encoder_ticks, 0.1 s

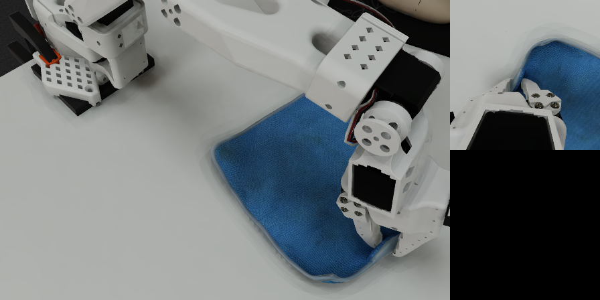R joints -9 45 -41 68 188, 303 42 20, 27 4 -96, -93 -26 -27, 11. Camera 304 -144 352, -36 40 -84, 71 70 3
1951,2559,1584,2822,4181,11

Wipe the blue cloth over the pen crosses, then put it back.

2005,2587,1546,2830,4224,0
